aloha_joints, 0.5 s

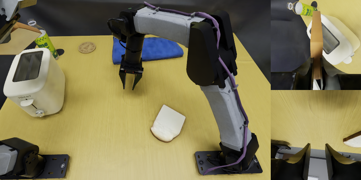R joints 41 133 119 -80 -14 45, 269 10 96, -20 15 -97, -9 -99 -13, 30. L joints -20 57 82 -66 -17 39, 240 301 343, 78 3 -62, -47 -62 -62, 10. Camera -81 -9 557, 58 -1 -82, -2 -100 0
[-0.349, 0.998, 1.439, -1.152, -0.305, 0.673, 0.11, 0.710, 2.317, 2.080, -1.391, -0.247, 0.783, 0.34]

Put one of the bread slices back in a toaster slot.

[-0.024, 1.245, 1.711, -1.322, -0.075, 0.488, 0.07, 0.709, 2.325, 2.086, -1.387, -0.247, 0.782, 0.34]
